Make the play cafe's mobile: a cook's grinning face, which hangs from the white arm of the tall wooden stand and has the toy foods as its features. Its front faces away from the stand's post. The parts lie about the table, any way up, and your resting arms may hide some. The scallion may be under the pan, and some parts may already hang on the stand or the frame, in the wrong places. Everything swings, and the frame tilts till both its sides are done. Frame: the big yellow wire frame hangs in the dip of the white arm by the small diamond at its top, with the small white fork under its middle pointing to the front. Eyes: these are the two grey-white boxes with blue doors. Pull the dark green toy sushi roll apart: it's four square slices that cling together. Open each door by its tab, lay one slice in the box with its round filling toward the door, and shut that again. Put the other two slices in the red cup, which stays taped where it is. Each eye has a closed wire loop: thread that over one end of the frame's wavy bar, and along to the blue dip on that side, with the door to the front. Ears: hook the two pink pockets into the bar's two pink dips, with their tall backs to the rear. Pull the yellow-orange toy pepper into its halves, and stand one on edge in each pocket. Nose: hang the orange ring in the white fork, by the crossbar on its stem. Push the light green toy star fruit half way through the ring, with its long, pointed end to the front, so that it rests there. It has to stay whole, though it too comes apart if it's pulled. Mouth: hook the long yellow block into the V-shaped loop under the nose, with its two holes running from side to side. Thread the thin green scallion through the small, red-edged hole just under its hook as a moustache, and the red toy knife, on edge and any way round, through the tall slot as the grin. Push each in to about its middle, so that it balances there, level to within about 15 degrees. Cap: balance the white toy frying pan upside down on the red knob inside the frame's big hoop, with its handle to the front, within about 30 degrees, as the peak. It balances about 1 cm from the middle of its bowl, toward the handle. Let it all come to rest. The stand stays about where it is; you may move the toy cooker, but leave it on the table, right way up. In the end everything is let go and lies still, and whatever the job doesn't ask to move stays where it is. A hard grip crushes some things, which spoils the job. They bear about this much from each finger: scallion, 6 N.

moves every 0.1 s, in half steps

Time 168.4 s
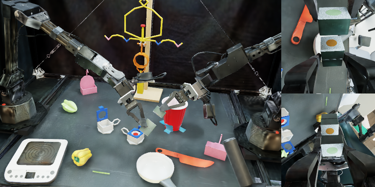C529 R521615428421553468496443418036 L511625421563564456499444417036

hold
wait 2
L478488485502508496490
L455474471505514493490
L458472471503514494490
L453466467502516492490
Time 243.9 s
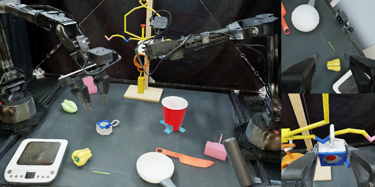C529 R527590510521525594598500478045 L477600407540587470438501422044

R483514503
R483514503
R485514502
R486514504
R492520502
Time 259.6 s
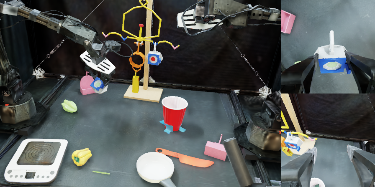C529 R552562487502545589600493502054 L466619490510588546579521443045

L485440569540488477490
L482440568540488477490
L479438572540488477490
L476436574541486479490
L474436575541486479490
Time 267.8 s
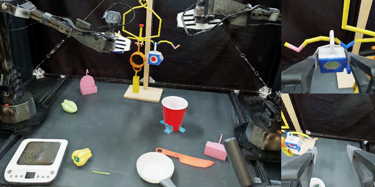C529 R552562487502545589600492502054 L483588518519526595597507478045

L519506496
L519510496
L521512497
L525514495
L521520497
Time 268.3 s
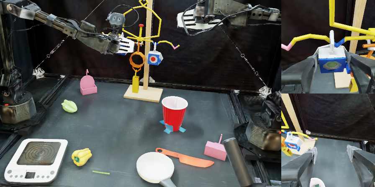C529 R552562487502545589600492502054 L486590517519526595597508478045

L514524496501500497490
L511526498500500493490
L509524499499500491490
L512524497499500494490
L515518498499500494490
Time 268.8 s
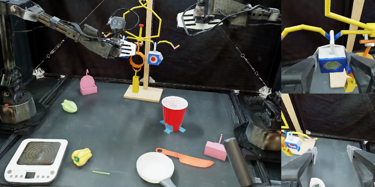C529 R552562487502545589600492502054 L488593517520525595598503479045

L517516497
L520512495
L522512494
L519508496
L513506499
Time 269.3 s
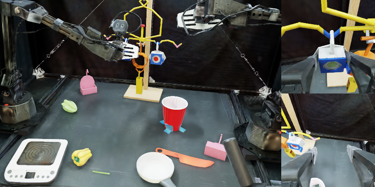C529 R552562487502545589600492502054 L490595516520526595598502479045

L509504499
L506502499
L505502501
L506502499
L506502499
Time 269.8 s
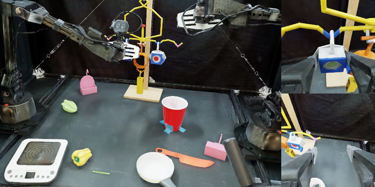C529 R552562487502545589600492502054 L491596516520525595598502479045

L504502500
hold
hold
hold
hold
L500500500500500500514
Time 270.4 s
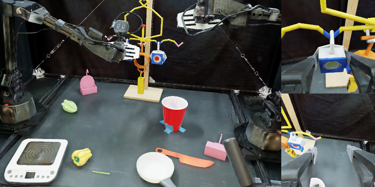C529 R552562487502545589600492502054 L492596516520525595598501479045

L500500500500500500509
L500500500500500500507
hold
hold
hold
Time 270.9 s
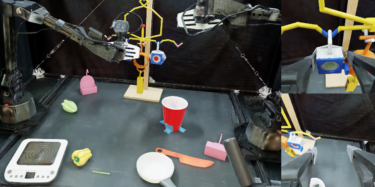C529 R552562487502545589600492502054 L492596516520525595598501479053

L499490494
L496480489501500497500
L491476473
L488470463
L490476471
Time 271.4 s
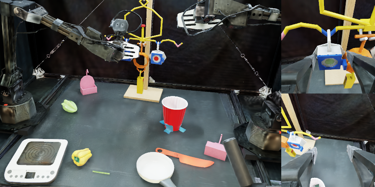C529 R552562487502545589600492502054 L491593512521524595598501478053

L489480474
L488484475
L488484472
L489486474
L490486483
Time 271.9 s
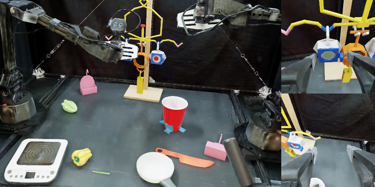C529 R552562487502545589600492502054 L490592506521524595598501478053

L492488486
L492490486
L491490484498500501500
L493490483
L493490488
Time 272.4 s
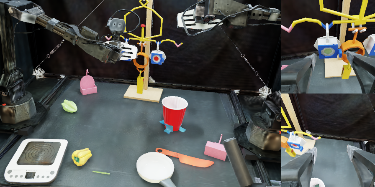C529 R552562487502545589600492502054 L489591503521525595598501478053

L493490495
L495492499
L494492501
L494492501
L494492501
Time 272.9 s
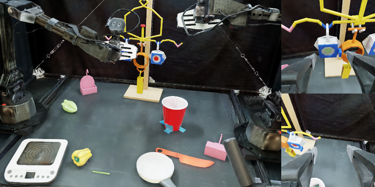C529 R552562487502545589600492502054 L489590503521525595598501478053

L496494500
L497498502
hold
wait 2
L495514480496508509500
L492530458493516516500
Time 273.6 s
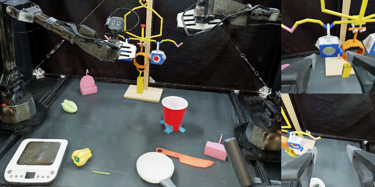C529 R552562487502545589600492502054 L488591501522527594597503477053

L491542436488524519494
L489546425484528521494
L489540442488522519500
L489540442487522517495
L486546436486524520500
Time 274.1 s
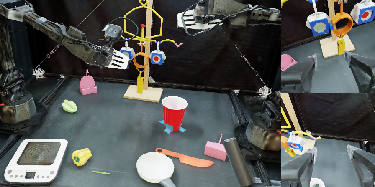C529 R552562487502545589600492502054 L486598487533539586590512459045

L487540443488522519500
L489542437488522519500
L486544436486524520500
L487540443488522519500
L487540438488524519493
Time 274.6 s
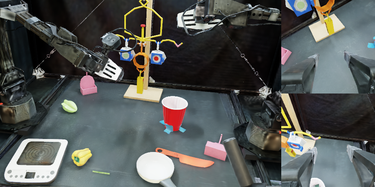C529 R552562487502545589600492502054 L484605474541552575580519443042

L485544435486524520493
L486542441488522519500
L485542439488522519495
L485544435486524520500
L486540444489522518500
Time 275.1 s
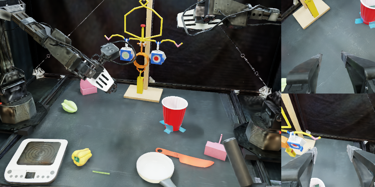C529 R552562487502545589600492502054 L481612461545565561565523428033

L484542440489522518500
L482548437489524520500
L485546442490522519500
L486544436489522520493
L487546429487524521493
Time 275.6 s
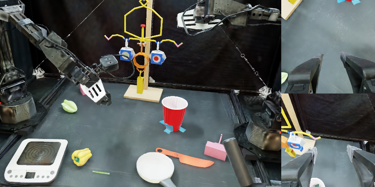C529 R552562487502545589600492502054 L478619448545576547548524416028

L492538438487522517500
L491538433487522517500
L487540429486524520500
L489534437489520518500
L487534434488522519496
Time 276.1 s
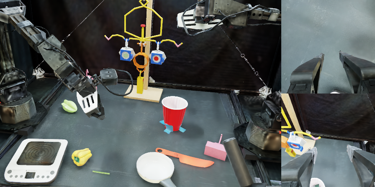C529 R552562487502545589600492502054 L475625435542585532529521407025

L486538427487526521496
L488532440488520516500
L485532435487520517500
L483534427487524521500
L488528440488520519500
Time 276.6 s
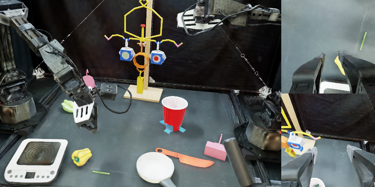C529 R552562487502545589600492502054 L471631422533593518509516402022

L486528436487520517500
L486530436487520517500
L488526440486518515500
L490528448488516511500
L495528456490512510500
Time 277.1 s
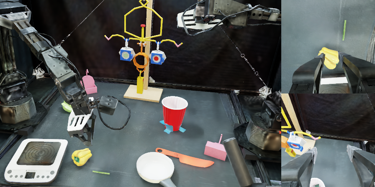C529 R552562487502545589600492502054 L469635411525597506493508401022

L496528461492512509500
L497524467492510507500
L498520473494506506500
L502518476493504504500
L502520480495502503500
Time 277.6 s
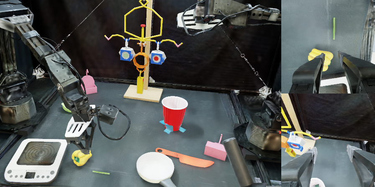C529 R552562487502545589600492502054 L468638406521598500486503401022

L504522484494502501500
L505522485
L505522488
L502518492
L500512493
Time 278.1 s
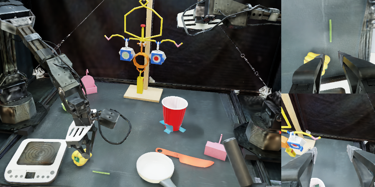C529 R552562487502545589600492502054 L469641404521598498485502401022

L500508496
L500508496
L500508496
L500508496
L500506496
L500504496
L501502497
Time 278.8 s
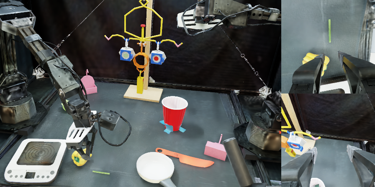C529 R552562487502545589600492502054 L469642404520598498485501401022

hold
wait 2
L504524500500502500500
L505546501
L506546506501502502500
L505544509
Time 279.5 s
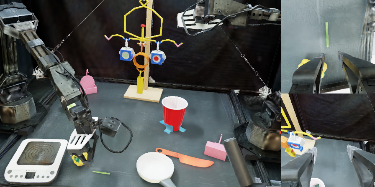C529 R552562487502545589600492502054 L470647402521598497484500401022

L508540509
L510536513
L508524514
L507518512
L503520510
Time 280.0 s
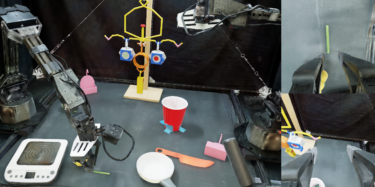C529 R552562487502545589600492502054 L471653402520598497484500401022

L503520510
L502516508
L502516508
L501518509
L501516509
